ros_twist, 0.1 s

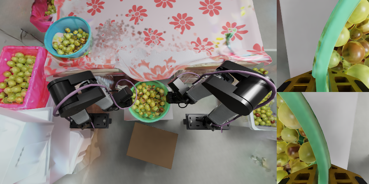R 136 -143 275, 5 28 -96, 5 -96 -28, 10. L 121 112 269, 16 -30 -94, 8 -94 32, 11. Camera -4 0 1077, 23 6 -97, 1 -100 -6

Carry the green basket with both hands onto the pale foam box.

right_twist: {linear: {x: -0.005, y: -0.002, z: -0.045}, angular: {x: -0.03, y: 0.04, z: -0.01}}
right_gripper: {position: 0.000}
left_twist: {linear: {x: 0.001, y: 0.004, z: -0.044}, angular: {x: 0.00, y: 0.00, z: 0.00}}
left_gripper: {position: 0.000}
